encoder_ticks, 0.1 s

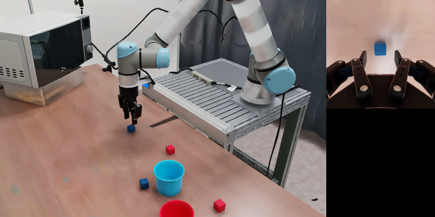R joints -35 -61 110 -139 -90 143, 542 -213 58, 0 0 -100, 3 -100 0, 56. Camera 1054 710 713, -51 -70 -50, -81 59 0
1654,1359,3297,462,1026,3677,56

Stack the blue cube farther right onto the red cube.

1654,1362,3296,461,1026,3677,56
